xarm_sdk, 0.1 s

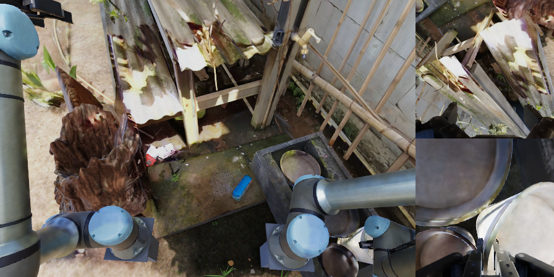R 45 -672 167, 14 7 -99, 9 -99 -6, 14. L 374 386 956, 67 -29 -68, 16 96 -24, 88. Camera -163 -15 1269, 55 4 -83, 5 -100 -1
right.set_servo_cartesian([44.5, -671.7, 166.8, -176.7, -8.2, 4.6])
right.set_gripper_position(131)
left.set_servo_cartesian([374.4, 386.0, 955.6, -160.6, 43.4, -175.9])
left.set_gripper_position(850)

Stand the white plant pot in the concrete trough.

right.set_servo_cartesian([44.6, -670.6, 164.7, -176.6, -8.3, 4.6])
right.set_gripper_position(0)
left.set_servo_cartesian([374.4, 386.0, 955.4, -160.6, 43.5, -176.0])
